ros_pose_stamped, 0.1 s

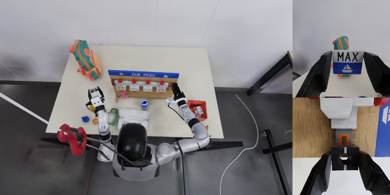R 409 -206 220, 94 33 0, 0 0 100, 36. L 346 271 258, 88 41 23, 42 -91 0, 47. Camera -107 -45 1069, 46 1 -89, 4 -100 1
right_pose: {position: {x: 0.4094, y: -0.2058, z: 0.2203}, orientation: {x: 0.408, y: 0.576, z: 0.576, w: 0.412}}
right_gripper: {position: 0.0359}
left_pose: {position: {x: 0.3464, y: 0.2711, z: 0.2579}, orientation: {x: -0.605, y: -0.134, z: -0.767, w: 0.168}}
left_gripper: {position: 0.0470}

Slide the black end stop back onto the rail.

right_pose: {position: {x: 0.4088, y: -0.1986, z: 0.2203}, orientation: {x: 0.407, y: 0.577, z: 0.577, w: 0.410}}
right_gripper: {position: 0.0000}
left_pose: {position: {x: 0.3463, y: 0.2712, z: 0.2580}, orientation: {x: -0.604, y: -0.134, z: -0.767, w: 0.168}}
left_gripper: {position: 0.0021}
